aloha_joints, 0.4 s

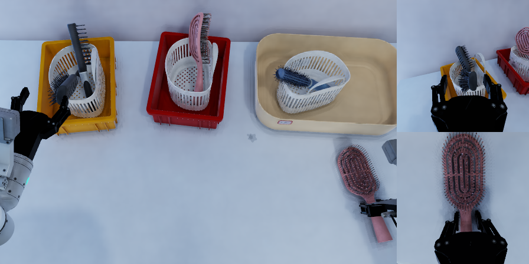R joints 50 89 -74 -108 90 46 -11, 365 -409 15, 30 6 -95, 20 -98 1, 33. L joints -90 75 126 -113 -67 -25 37, 531 294 190, 98 -13 -12, -15 -98 -14, 72. Camera 148 -2 852, 43 -1 -90, 1 -100 2
[-1.566, 1.314, 2.196, -1.979, -1.177, -0.439, 0.639, 0.99, 0.873, 1.550, -1.295, -1.885, 1.575, 0.806, -0.186, 0.46]

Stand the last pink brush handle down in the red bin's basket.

[-1.554, 1.393, 2.204, -2.079, -1.166, -0.459, 0.562, 1.00, 0.875, 1.548, -1.294, -1.883, 1.576, 0.809, -0.187, 0.00]
